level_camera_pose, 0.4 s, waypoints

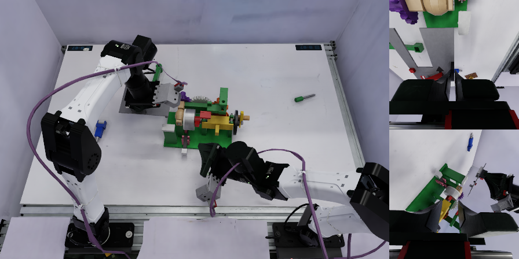R 10 827 380, -76 50 40, -51 -86 11, 39. L -186 778 503, 14 99 1, -11 2 -99, 8. Camera 955, -2 88 48, 100 2 0
R502707345424550540449414511039 L454694376514599501489502401008

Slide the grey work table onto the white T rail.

R502707345424550540449414511040 L463695365514599499490500400000
